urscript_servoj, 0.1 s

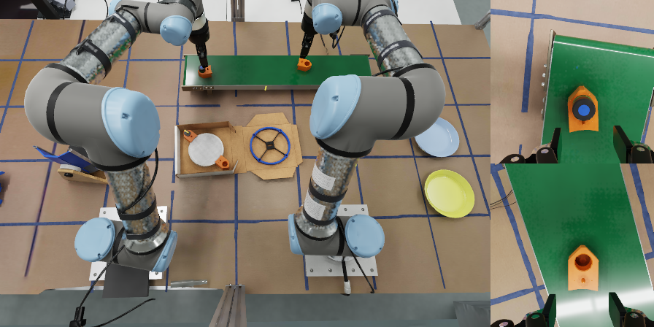R joints 88 -60 77 -109 -91 104, 699 -278 163, 0 -1 -100, -96 27 0, 52. L joints -101 -121 -77 -71 90 250, 660 112 162, 0 0 -100, 99 17 0, 53. Camera -30 -29 987, 31 -1 -95, -1 -100 1
servoj([1.5289, -1.0525, 1.3472, -1.8976, -1.5871, 1.8197]) # right
rq_move(104) # right
servoj([-1.7609, -2.1178, -1.3461, -1.2383, 1.5734, 4.3593]) # left
rq_move(102) # left

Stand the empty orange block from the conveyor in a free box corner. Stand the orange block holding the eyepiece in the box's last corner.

servoj([1.5239, -1.0430, 1.3882, -1.9484, -1.5866, 1.8288]) # right
rq_move(103) # right
servoj([-1.7637, -2.1364, -1.3718, -1.1929, 1.5734, 4.3352]) # left
rq_move(104) # left
